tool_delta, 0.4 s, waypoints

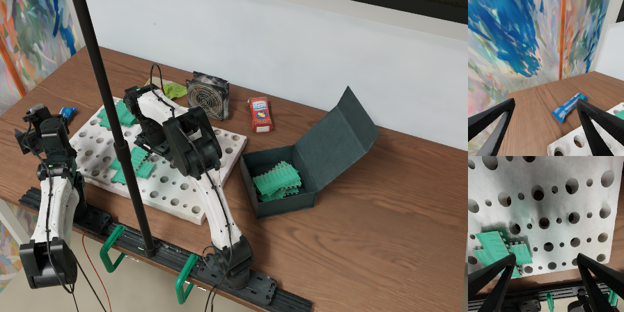R -205 932 831, 10 99 10, 84 -3 -54, 90. L -574 843 869, -71 6 70, 70 6 71, 91. Camera 1050, 1 75 67, 100 -1 0

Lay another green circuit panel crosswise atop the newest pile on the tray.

R578656512499502531495 L500500500500500500501
